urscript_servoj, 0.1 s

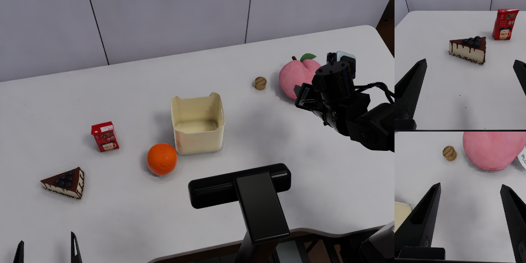R joints 22 84 -52 8 -18 38, 336 -253 168, 80 -5 -60, -28 -92 -29, 57. L joints 0 0 -1 2 1 0, 124 333 108, 100 1 -5, 1 -100 0, 94. Camera -153 92 877, 52 -10 -85, -19 -98 0
servoj([0.3794, 1.4684, -0.8999, 0.1387, -0.3172, 0.6655]) # right
rq_move(99) # right
servoj([0.0083, 0.0073, -0.0092, 0.0344, 0.0128, 0.0053]) # left
rq_move(0) # left

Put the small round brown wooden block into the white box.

servoj([0.4178, 1.6791, -1.1412, 0.3059, -0.3695, 0.7532]) # right
rq_move(102) # right
